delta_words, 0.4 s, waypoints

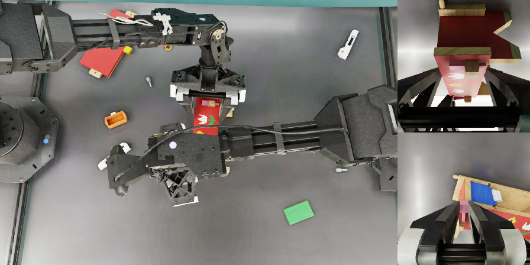R -35 729 110, 15 99 3, -18 0 98, 9. L 8 738 229, -4 87 -49, 100 0 -8, 53. Camera 812, -1 97 25, 100 1 0

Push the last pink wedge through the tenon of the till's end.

R right 1 up 1 cw 4 close 9 L left 1 down 2 near 1 tipaway 0 close 41
